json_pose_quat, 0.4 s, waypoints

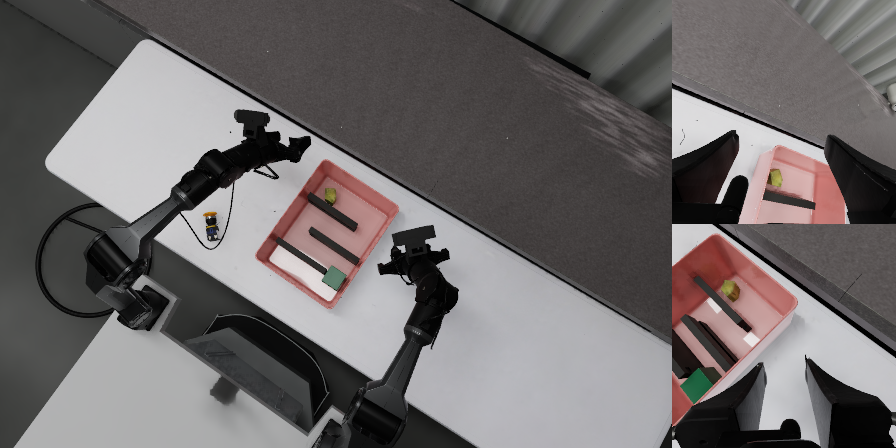R 471 -172 173, 35 41 -84, 73 -68 -2, 38. L 525 184 239, 77 -18 -61, 19 -85 49, 85. Camera 251 -132 1303, 15 11 -98, 56 -83 0
{"right": {"position": [0.471, -0.172, 0.173], "rotation": [0.122, -0.881, -0.380, -0.254], "gripper": 0.038}, "left": {"position": [0.525, 0.184, 0.239], "rotation": [0.194, 0.875, 0.195, 0.397], "gripper": 0.085}}

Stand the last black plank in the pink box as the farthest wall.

{"right": {"position": [0.474, -0.193, 0.170], "rotation": [0.093, -0.899, -0.342, -0.259]}, "left": {"rotation": [0.191, 0.875, 0.199, 0.398], "gripper": 0.086}}
